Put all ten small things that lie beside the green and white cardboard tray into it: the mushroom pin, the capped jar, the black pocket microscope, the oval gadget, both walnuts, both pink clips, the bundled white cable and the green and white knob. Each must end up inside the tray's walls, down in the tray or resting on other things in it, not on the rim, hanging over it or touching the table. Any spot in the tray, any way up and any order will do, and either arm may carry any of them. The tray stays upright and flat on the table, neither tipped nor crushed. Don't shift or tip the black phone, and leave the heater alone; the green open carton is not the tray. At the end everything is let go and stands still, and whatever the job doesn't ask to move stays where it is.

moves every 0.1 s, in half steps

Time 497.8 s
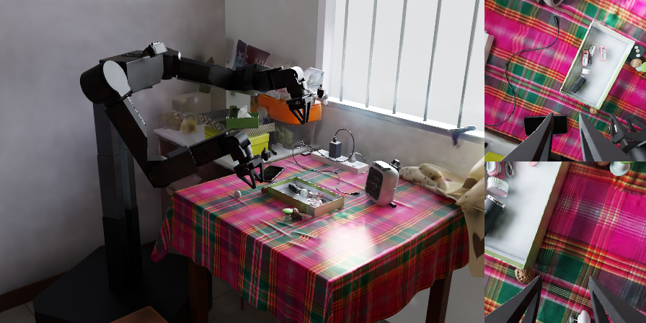C520 R515689689541590484447510416051e429672674 L558638717526595485455498411027e506604789

R511498517e522484486 L498494518505502496500e500490517
R514498533502498506500 L493494528504502499500
R511504519e528480494 L489496523e496486525
R520504538503500508500 L490494548504500501500
R514500533e532476501 L492494532e496484529
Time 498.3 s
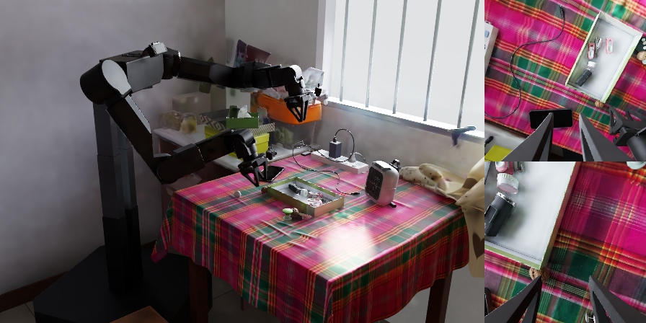C520 R518689694538592487446510417051e436667673 L556637724524596486455498411027e506602795

R508500523e525480493 L498494518e497490516
R515500529501498504500 L492498524504502501500
R511506519e527478499 L490498520e497478520
R516510533503502509500 L492496543
R513500529e532474506 L494494532e494490525
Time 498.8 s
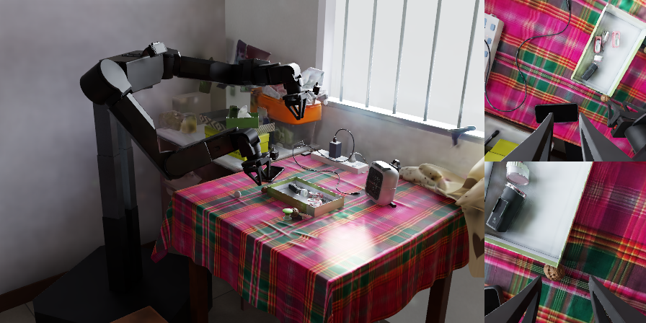C520 R520690700533594489445510417051e442662673 L555637730523596487455499411027e505599801

R513514531505500507500 L488498538505502502500
R507512521e520482501 L488502521e495492517
R504522524503500508500 L492498531
R511510517499498503500 L492496526
R507520514 L490498531503502501500
